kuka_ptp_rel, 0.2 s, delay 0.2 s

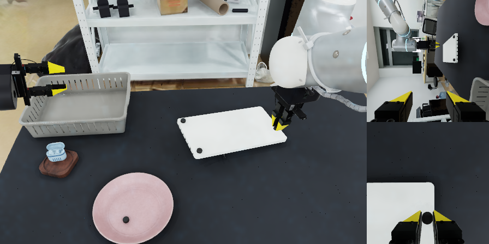R joints 46 -56 -44 88 0 32 84, 708 -227 80, -5 12 -99, -94 -35 1, 15. L joints 14 -22 5 103 -49 33 -142, 702 346 258, 33 -93 -17, -6 17 -98, 46. Camera 81 34 704, 72 1 -70, 0 -100 -1

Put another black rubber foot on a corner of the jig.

R: PTP_REL {A1 -0.86, A2 -0.32, A3 0.06, A4 -0.40, A5 -0.01, A6 0.29, A7 -0.49}
R: GRIP(8.4)
L: GRIP(45.9)
